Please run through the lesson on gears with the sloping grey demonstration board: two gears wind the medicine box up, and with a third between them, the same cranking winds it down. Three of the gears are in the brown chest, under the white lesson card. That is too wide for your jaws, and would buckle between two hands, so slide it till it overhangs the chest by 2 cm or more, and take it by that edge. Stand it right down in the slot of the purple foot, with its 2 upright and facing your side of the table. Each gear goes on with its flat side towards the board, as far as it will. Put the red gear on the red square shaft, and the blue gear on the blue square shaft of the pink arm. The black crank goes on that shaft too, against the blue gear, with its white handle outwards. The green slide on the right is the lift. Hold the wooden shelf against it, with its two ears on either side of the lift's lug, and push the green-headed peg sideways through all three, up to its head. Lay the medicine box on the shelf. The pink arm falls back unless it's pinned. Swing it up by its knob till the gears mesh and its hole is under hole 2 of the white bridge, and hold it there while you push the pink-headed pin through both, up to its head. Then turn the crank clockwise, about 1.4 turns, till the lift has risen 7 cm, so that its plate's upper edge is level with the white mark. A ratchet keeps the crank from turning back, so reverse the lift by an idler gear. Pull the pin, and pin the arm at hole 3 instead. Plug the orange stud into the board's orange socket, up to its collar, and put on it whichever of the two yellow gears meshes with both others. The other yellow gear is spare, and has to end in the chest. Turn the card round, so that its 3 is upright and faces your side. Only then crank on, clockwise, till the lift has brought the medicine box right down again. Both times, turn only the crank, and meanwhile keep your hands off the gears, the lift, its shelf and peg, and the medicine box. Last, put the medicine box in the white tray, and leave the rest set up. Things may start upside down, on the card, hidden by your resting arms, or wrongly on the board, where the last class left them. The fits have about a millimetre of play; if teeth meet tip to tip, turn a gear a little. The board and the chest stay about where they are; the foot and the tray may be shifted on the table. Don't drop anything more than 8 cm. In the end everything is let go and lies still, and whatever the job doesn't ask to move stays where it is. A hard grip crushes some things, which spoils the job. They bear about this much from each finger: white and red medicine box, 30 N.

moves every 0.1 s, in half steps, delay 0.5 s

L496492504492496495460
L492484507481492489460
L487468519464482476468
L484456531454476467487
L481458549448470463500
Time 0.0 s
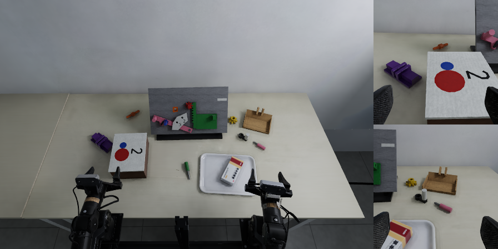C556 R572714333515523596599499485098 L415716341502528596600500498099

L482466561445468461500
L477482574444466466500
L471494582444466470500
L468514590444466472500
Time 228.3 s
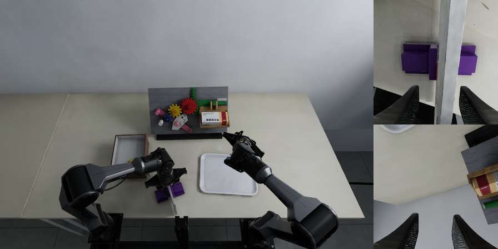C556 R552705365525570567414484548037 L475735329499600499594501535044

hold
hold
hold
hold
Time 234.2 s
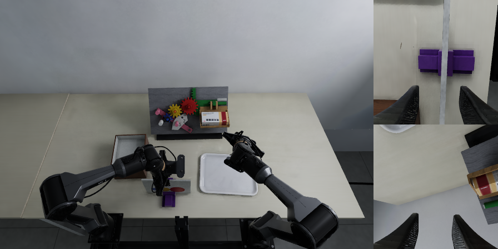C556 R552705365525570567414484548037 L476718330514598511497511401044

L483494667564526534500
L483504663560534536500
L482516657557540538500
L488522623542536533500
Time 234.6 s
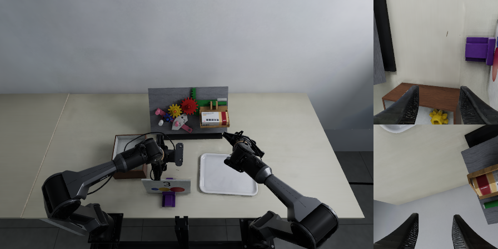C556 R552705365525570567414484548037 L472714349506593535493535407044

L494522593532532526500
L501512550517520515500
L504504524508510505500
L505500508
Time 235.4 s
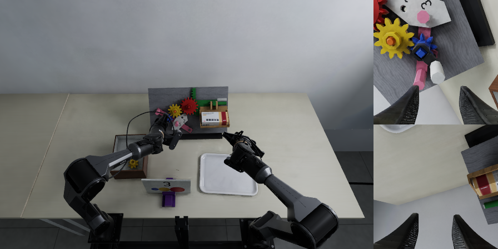C556 R552705365525570567414484548037 L465718390497566575451565442044

hold
hold
hold
hold
L501508508500500500495
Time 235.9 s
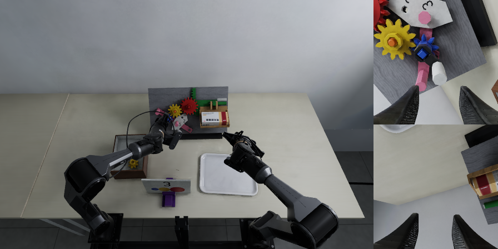C556 R552705365525570567414484548037 L466718391498565576451565443044

L501512516500500500495
L500524532
L501530542
L503528546
L503524542
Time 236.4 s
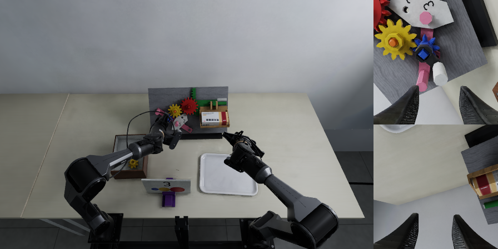C556 R552705365525570567414484548037 L466718391498565576451566443044

L504512532
L503504522
L503498514
L503494508
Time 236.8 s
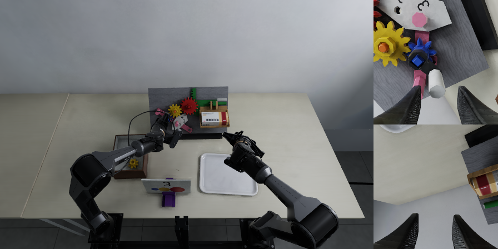C556 R552705365525570567414484548037 L466723395497566575450565442040

L502492506
L502492506
L502492506
L500492504
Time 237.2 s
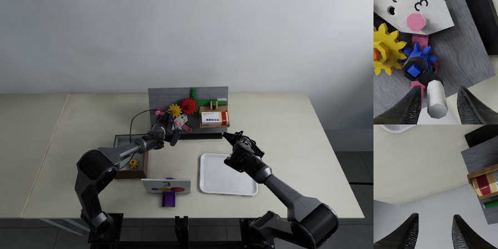C556 R552705365525570567414484548037 L466727400498566575450565442040

L500494502
L500496502
L500496502
hold
hold
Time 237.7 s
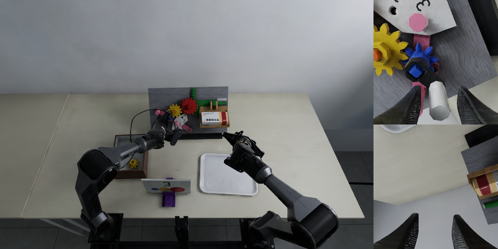C556 R552705365525570567414484548037 L466727400498565576451565442040

hold
L500500500500502500461
L500500500500502500461
L500500500500500500476
L500500498500500500484
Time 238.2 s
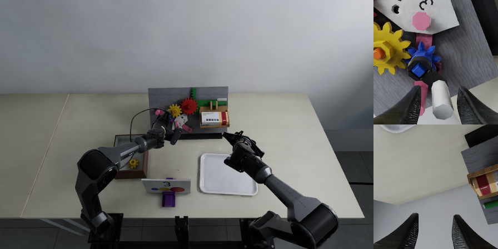C556 R552705365525570567414484548037 L466726401498565576451566443040

L500500498500500500484
L500500498500500500484
L498496500
L498494502
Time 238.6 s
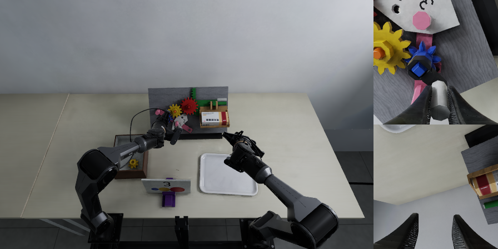C556 R552705365525570567414484548037 L466726401498565576451566443018

L497486508
L497478516
L501472522
L506468524
L515470521
L525474518
L531480514
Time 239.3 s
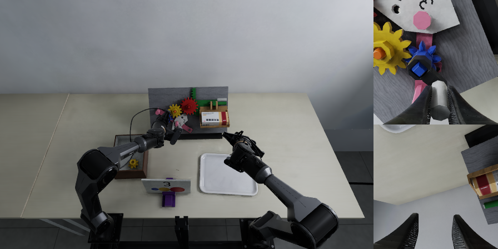C556 R552705365525570567414484548037 L466726401498565576450565443018

L535486510
L538494504
L542500499
L542508493
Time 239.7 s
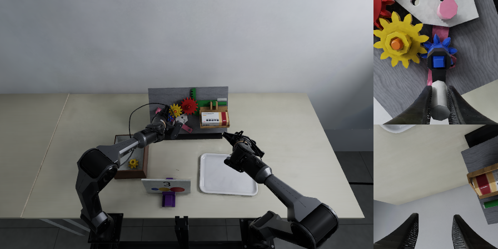C556 R552705365525570567414484548037 L467721405499565576451566443018

L541514487
L537524480
L533530476
L526534472
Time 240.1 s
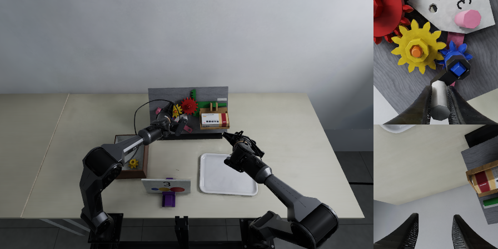C556 R552705365525570567414484548037 L472719407498565576451566443018

L516538469
L504540468
L494542466
L480540469
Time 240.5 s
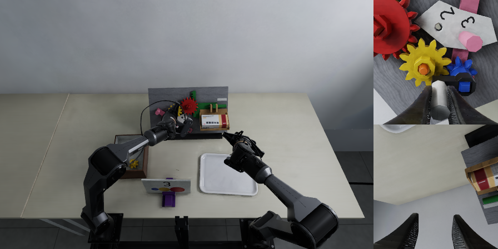C556 R552705365525570567414484548037 L478720406498564576451566443018

L470534474
L463524482
L457518487
L454508495
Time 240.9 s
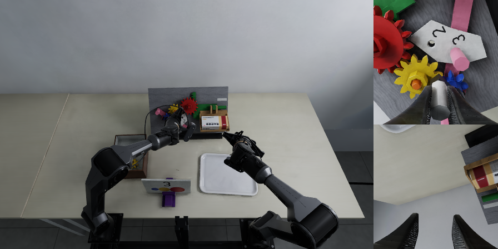C556 R552705365525570567414484548037 L480724402499564577451567444018

L450502499
L450494505
L451486511
L457476519
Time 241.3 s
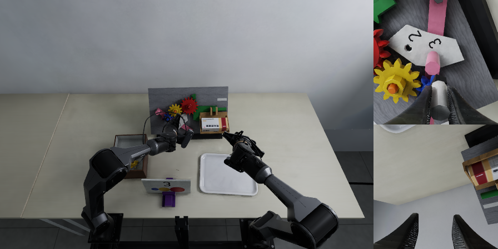C556 R552705365525570567414484548037 L477729398499565576450566444018

L462470525
L470464528
L482462529
L496462528
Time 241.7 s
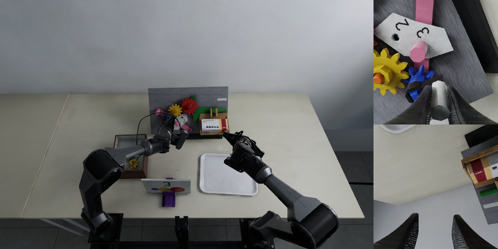C556 R552705365525570567414484548037 L472730397500566575450566443018

L504464528
L518466525
L527472518
L533482512
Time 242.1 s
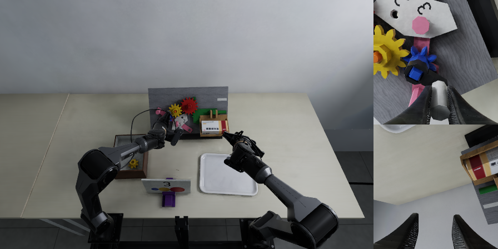C556 R552705365525570567414484548037 L467726401498565576450565443018

L537488508
L540496501
L542500497
L540508493
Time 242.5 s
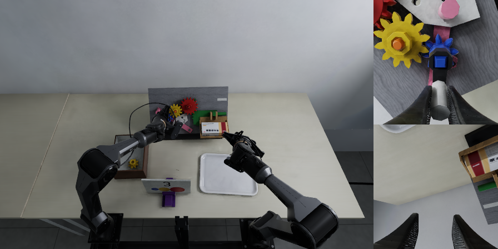C556 R552705365525570567414484548037 L468721406499565576451566443018

L537514490
L531518486
L529520484
L521518485
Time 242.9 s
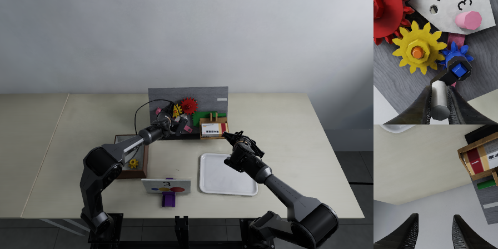C556 R552705365525570567414484548037 L473719407498564576451566443018

L515516487
L509512491
L505510492
L506510494
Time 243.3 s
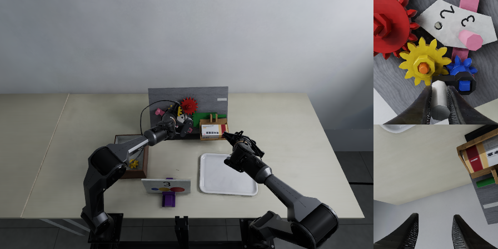C556 R552705365525570567414484548037 L477720406498565576451566443018

L506510494
L506510494
L504508494
L502506496
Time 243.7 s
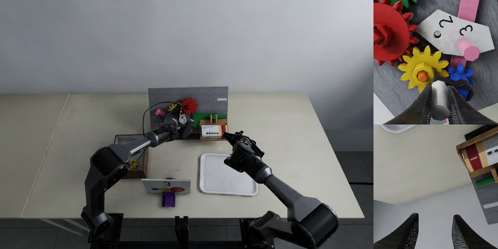C556 R552705365525570567414484548037 L479721405498564576452566443018

L500504498
L500504498
hold
hold
hold
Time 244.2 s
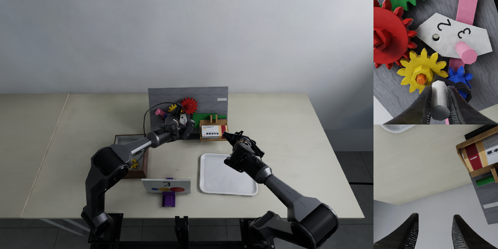C556 R552705365525570567414484548037 L479721405498565576451566443018

hold
L500504498
L502506496
L504508494
L503512492
L503510492
L502508494
L502506496
L502506496
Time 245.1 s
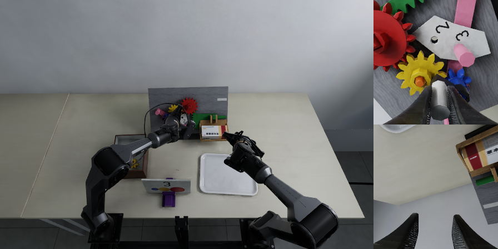C556 R552705365525570567414484548037 L480722404498565576451566443018

L502506496
L502506496
L502506496
L502506496
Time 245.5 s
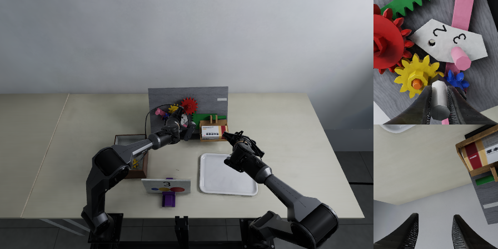C556 R552705365525570567414484548037 L480723404498564577451566443018

L502506496
L502504496
L502504498
L502504498
L502504498
L502504498
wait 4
R500500500500500500540 L500502498500502500523
R500500500500500500540 L500502498500502500523
R500500500500500500531 L500500500500500500518
R500500500500500500511 L497486510
L495482512
L495482512
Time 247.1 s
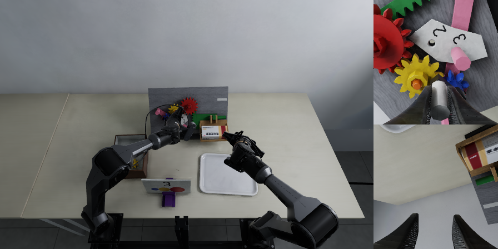C556 R552705365525570567414484548051 L480723403498564576451566443022

L497482512
L499486508
L500482498
L499480488
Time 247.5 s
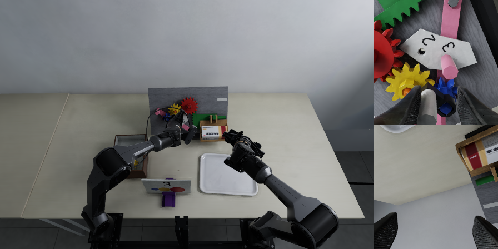C556 R552705365525570567414484548081 L481726401498566575449564442039

R495510512495510508500 L496466468
R490520525489522517500 L493456448
R473540550480546537500 L469452426
R460556569471564552500 L446452415
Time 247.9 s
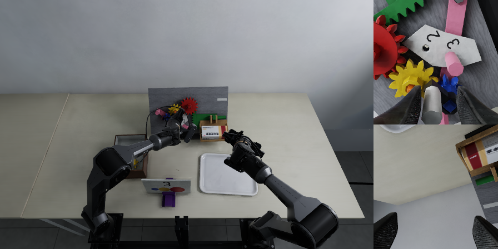C556 R552705365525570567414484548081 L481725402498565576450565442039

R453568581468576562500 L420456417498500506500
R449572583464580566500 L405460420498498506500
R447572584464582566500 L418470435498498506500
R447572582464582566500 L435480450496498506500
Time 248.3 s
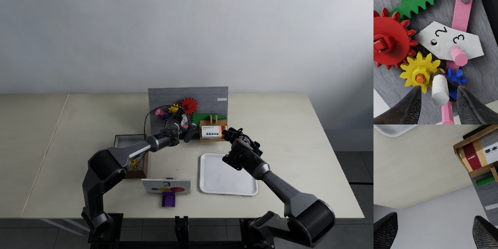C556 R551706367525573564418481555081 L481719398500564577452567444039

R456558563471566554500 L460494471496500506500
R465544546477550544500 L477502481496500504500
R478524525486528525500 L485506489
R487510511493514512500 L488508493
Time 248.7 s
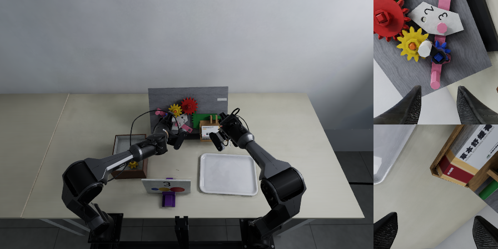C556 R544717381520590539456472585081 L470710386500564577452568444039

R492504503496506506500 L490508495
R494502502 L490508495
R496502502 L492504497
R496502502 L494502498
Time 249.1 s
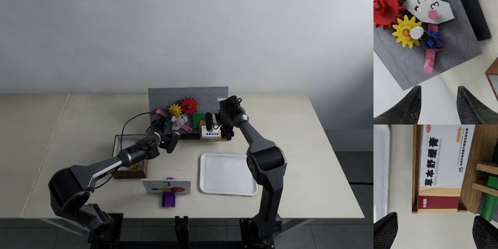C556 R539726392505598521496479598081 L465707381500564577451567444039

R498502502 L496500498
hold
hold
hold
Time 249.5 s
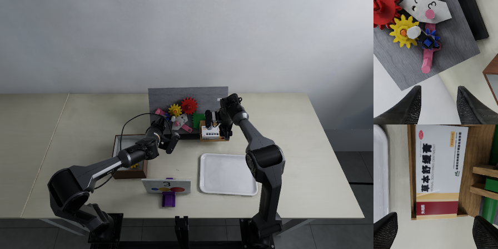C556 R538726392502598519500481598081 L464708381500565576451566444039

hold
R500512504
R500522506
R501544510
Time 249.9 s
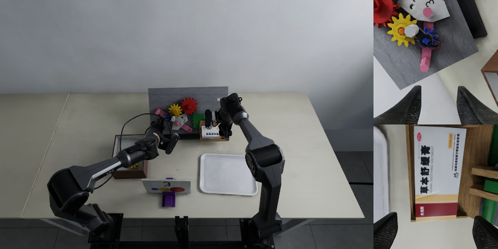C556 R537727393501598518501482598081 L464708381499565576451566443039

R501560514
R503566514
R503562512
R501544508
R500530506
R500516504
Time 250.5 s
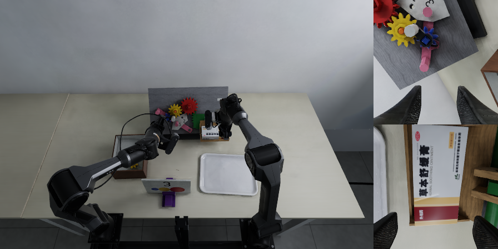C556 R537732394502598517501483598081 L464708381499565576451566443039

R500508502
R502506500
R502506500
R500506500
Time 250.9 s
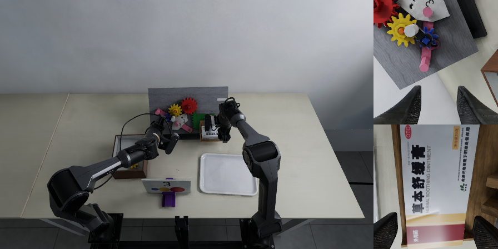C556 R538739395502599517501483599081 L464708381499565576451566443039

R500506500
R500504498
R500504498
hold
hold
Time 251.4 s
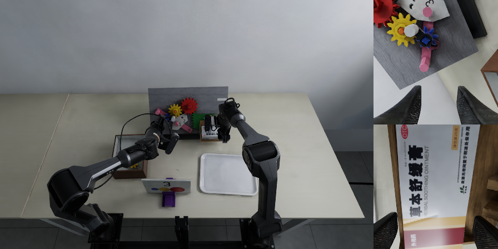C556 R538740395501598517501483598081 L464708381499565576451566443039

hold
R500498500502498500495
R500498500502498500495
R500498500502498500492
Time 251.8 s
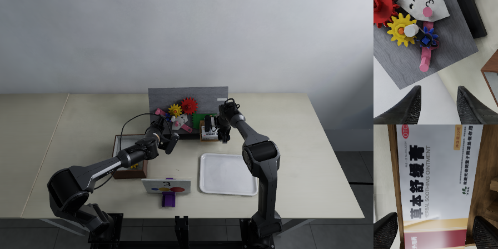C556 R538741395501598517501483598081 L464708381499565576451566443039

R500496502502500500492
R498496504502500500492
R498496506502500500492
R499494508504500502492
R499494510504500502492
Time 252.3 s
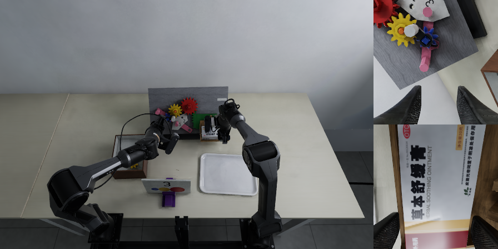C556 R538741395501599517501483599075 L464708381499565576451566443039

R499496510504500502492
R500498504502500500492
R504500496498500498492
R504500494498500498492
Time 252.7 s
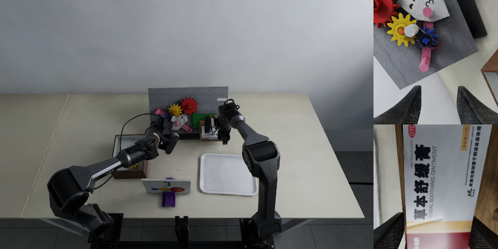C556 R538741394502599516501484599066 L464708381499565576451566443039

R502500494496500498495
R502500494498500498495
R502490494498500498506
R504482494
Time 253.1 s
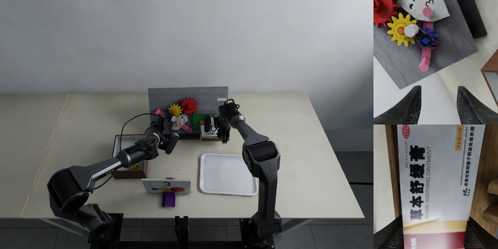C556 R537741396501598519501481598057 L464708381499565576451566443039

R503460484
R503440478500498500500
R507436447500494502500
R509444419500492502500
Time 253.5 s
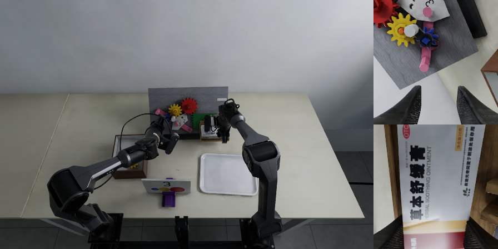C556 R537741396501598519501481598057 L464708381499565576451566443039

R516468383498488500500
R521488364496486500500
R527512362498484502500
R529526366500482504500
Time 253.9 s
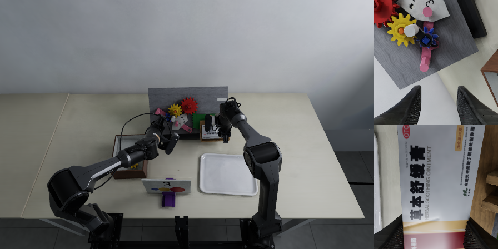C556 R538735393501598518501482598057 L464708381499565576451566443039

R533556384500482504500
R534580402500482504500
R528592434500486502500
R521594459502488502500
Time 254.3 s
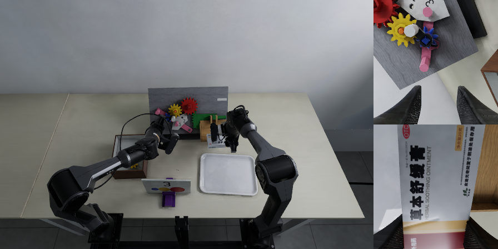C556 R543729375502599516495484599057 L464708381499565576451566443039

R509570483504494504500
R504554494
R498534496
R498520496
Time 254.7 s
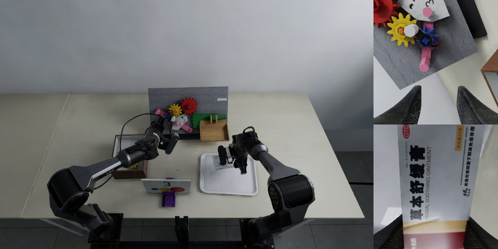C556 R549739355499599515485485598057 L464708381499565576451566443039

R497514492
R499512492
R499512490
R499512490
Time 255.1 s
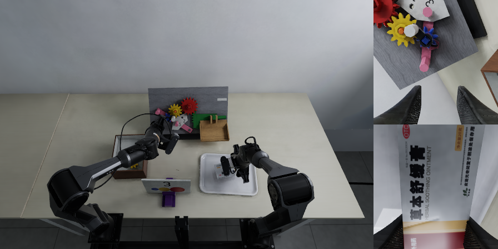C556 R551748352498599517482483597057 L464708381499565576451566443039

R499510492
R500506496
hold
hold
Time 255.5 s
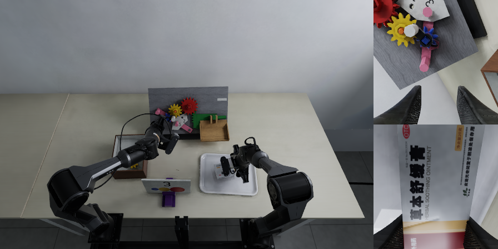C556 R551749352497598518482482597057 L464708381499565576451566443039

hold
R498502500498498502500
R498506500496496504500
R496516500496496504500
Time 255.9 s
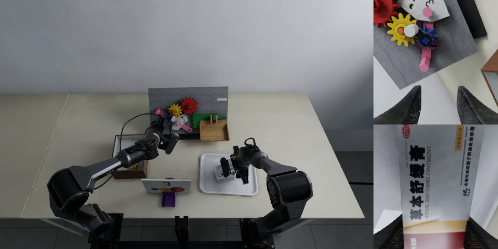C556 R551751351497599516482483597057 L464708381499565576451566443039

R496522502496498504500
R496526504
R498526502
R500520502
R500514500
